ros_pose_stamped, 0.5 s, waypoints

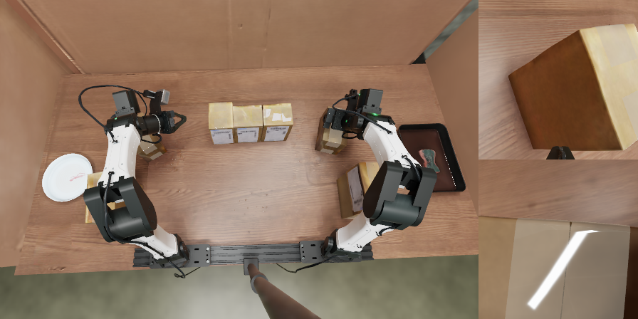R 449 -321 95, 51 6 -86, -17 -97 -16, 93. L 432 226 177, 46 -67 -58, -33 -74 59, 0. Camera 34 43 908, 32 0 -95, -3 -100 -1
right_pose: {position: {x: 0.4490, y: -0.3208, z: 0.0951}, orientation: {x: -0.958, y: 0.102, z: -0.260, w: 0.056}}
right_gripper: {position: 0.0930}
left_pose: {position: {x: 0.4325, y: 0.2263, z: 0.1766}, orientation: {x: 0.887, y: -0.071, z: 0.289, w: 0.354}}
left_gripper: {position: 0.0000}

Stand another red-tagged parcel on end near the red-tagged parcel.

right_pose: {position: {x: 0.4655, y: -0.3257, z: 0.0990}, orientation: {x: -0.955, y: 0.119, z: -0.271, w: 0.002}}
right_gripper: {position: 0.0936}
left_pose: {position: {x: 0.4326, y: 0.2263, z: 0.1767}, orientation: {x: 0.887, y: -0.072, z: 0.289, w: 0.354}}
